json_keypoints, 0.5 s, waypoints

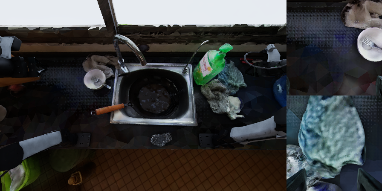R 342 -566 148, 32 9 -94, 3 -100 -8, 60. L 275 447 302, 46 1 -89, 2 -100 1, 98. Camera 30 1 725, 30 1 -95, 0 -100 -1
{"right": {"points": [304.1, -576.6, 260.8, 341.3, -526.7, 150.8, 343.4, -606.0, 144.3]}, "left": {"points": [219.4, 446.3, 408.4, 276.0, 387.8, 302.3, 273.4, 506.0, 301.7]}}

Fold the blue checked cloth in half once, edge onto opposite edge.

{"right": {"points": [348.0, -643.5, 201.3, 382.1, -594.7, 92.3, 388.4, -658.3, 84.7]}}
